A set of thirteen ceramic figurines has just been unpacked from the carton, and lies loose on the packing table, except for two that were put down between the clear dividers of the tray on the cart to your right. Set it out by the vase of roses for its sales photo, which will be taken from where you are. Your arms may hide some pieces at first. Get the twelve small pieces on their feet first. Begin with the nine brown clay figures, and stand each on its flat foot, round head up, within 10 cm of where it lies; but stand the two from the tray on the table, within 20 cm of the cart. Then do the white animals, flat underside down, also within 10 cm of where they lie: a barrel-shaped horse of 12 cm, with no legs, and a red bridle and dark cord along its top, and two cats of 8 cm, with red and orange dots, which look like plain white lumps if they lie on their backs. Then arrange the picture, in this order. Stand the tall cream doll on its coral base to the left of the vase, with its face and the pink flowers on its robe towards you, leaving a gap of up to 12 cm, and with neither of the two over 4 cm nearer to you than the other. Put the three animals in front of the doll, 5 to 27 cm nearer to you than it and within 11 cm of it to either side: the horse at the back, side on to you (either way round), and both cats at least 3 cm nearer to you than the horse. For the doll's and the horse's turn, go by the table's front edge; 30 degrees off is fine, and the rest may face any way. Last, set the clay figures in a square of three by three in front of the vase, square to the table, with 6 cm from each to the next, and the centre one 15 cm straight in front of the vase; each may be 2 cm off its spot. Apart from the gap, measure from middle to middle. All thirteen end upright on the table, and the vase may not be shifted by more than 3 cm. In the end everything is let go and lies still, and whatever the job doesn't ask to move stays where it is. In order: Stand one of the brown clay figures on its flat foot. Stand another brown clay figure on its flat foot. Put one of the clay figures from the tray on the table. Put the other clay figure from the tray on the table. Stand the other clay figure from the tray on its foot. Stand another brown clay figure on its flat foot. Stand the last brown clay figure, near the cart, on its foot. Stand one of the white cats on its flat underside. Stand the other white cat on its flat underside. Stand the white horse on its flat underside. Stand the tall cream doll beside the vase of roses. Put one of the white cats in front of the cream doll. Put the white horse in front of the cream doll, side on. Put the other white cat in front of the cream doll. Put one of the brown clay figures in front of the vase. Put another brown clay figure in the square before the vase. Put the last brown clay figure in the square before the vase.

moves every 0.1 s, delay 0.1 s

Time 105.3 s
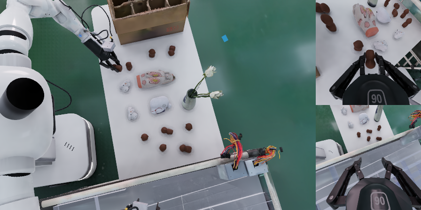C576 R493749217519586548598487483074e424666163 L446817384560569460472471409035e362701405

L506499488488486503490
L506499489488485504490
L508497491487485504490
L508497493487486503490
L506498493488486503490
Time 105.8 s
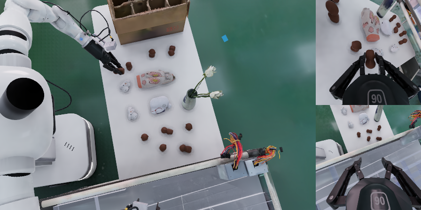C576 R493749217519586548598487483074e424666163 L450816380567564462498450414035e359703402

L504499493488486504490
L506498494487486504490
L506497497487486503490
L503499496487486504490
L502500495487486504490
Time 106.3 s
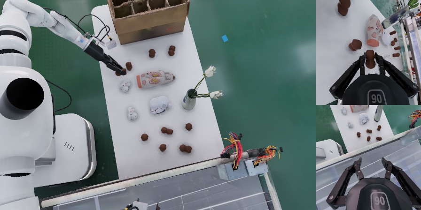C576 R493749217519586548598487483074e424666163 L453815378572560465523432430035e357704400

L502499496487486503490
L500500498487486504490
L501499499487486504490
L500499500487486503490
L499499500487486503490
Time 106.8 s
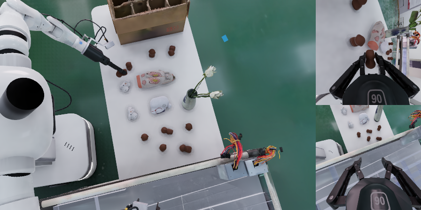C576 R493749217519586548598487483074e424666163 L454814378576557471543421456035e353705398

L498499500487486503490
L498498500487486503490
L497499501486486504490
L496499502486486504490
L495500502487486503490
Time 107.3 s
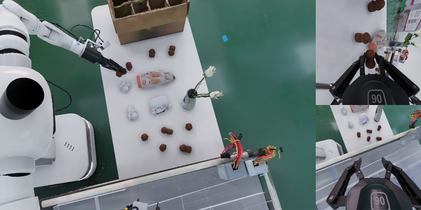C576 R493749217519586548598487483074e424666163 L453813380580556477555417489035e349705396

L494501502487486503490
L494500503486486503490
L494500504487486502490
L494501503487486502490e489502490
L494500502486486502490
